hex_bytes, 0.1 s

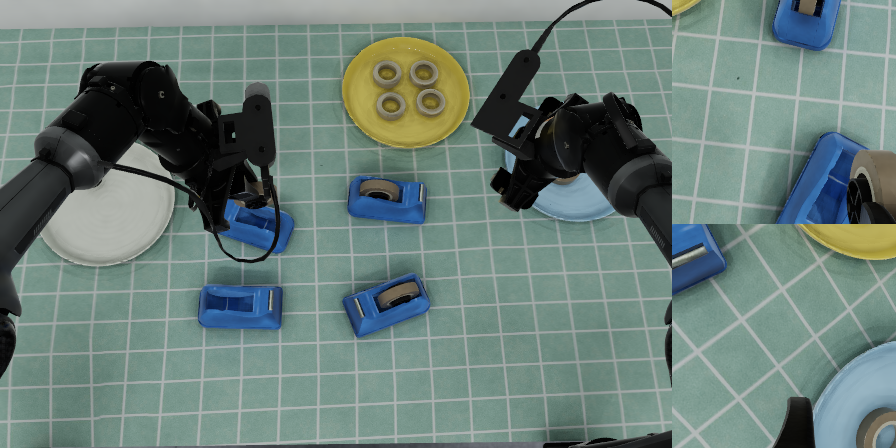R 244 740 375, -8 91 42, 54 -31 78, 72. L -83 716 317, 40 91 6, 12 2 -99, 11. Camera 858, 3 93 36, 100 -3 0

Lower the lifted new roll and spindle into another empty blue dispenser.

79588784D86F77481B4717F47EE82D7D67E386DFFF
